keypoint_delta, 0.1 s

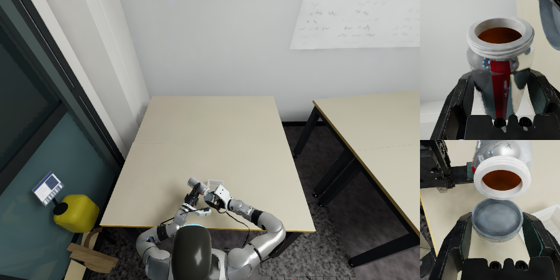R -24 922 444, -81 34 47, 51 1 86, 50. L -77 883 482, 43 -1 90, -9 99 6, 52. Camera 1066, -2 74 67, 100 2 0

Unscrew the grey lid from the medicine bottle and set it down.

R500500500521500536479499465 L507499494495444502501530497
